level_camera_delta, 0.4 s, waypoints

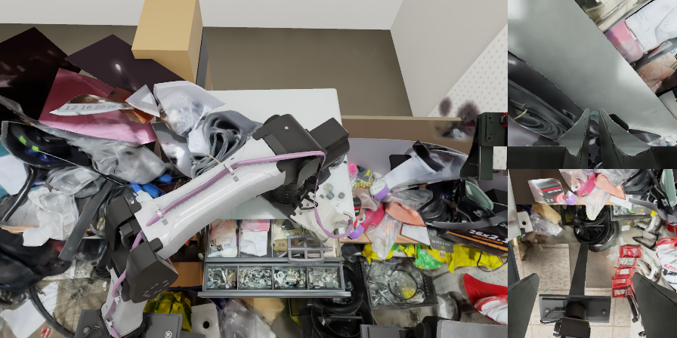R 407 486 260, 0 87 49, 100 1 -1, 87. L 37 618 270, 4 100 5, -64 6 -77, 8. Camera 1953, 1 88 47, 100 -1 0

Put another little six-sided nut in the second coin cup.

R500500500500500500500 L472525376497449499493
